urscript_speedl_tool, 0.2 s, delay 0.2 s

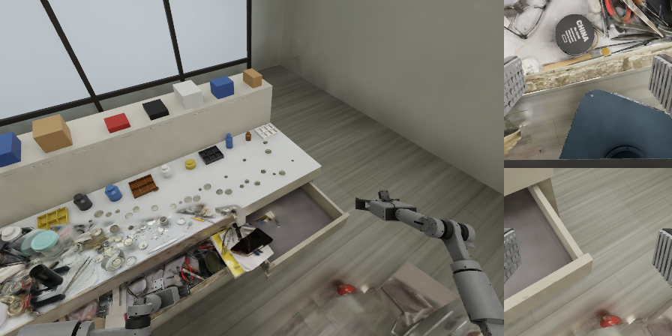R 442 730 537, 1 67 74, 100 -2 1, 81. L -267 855 241, -13 93 34, 93 0 36, 79. Base. Camera 858, 0 72 69, 100 -1 0

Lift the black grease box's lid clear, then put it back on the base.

speedl(in_tool([0.000, 0.000, 0.000, 0.00, 0.00, 0.00]), a=5) # right
rq_move(0) # right
speedl(in_tool([0.000, 0.000, 0.000, 0.00, 0.00, 0.00]), a=5) # left
rq_move(0) # left
set_base([0.000, 0.000, 0.00])
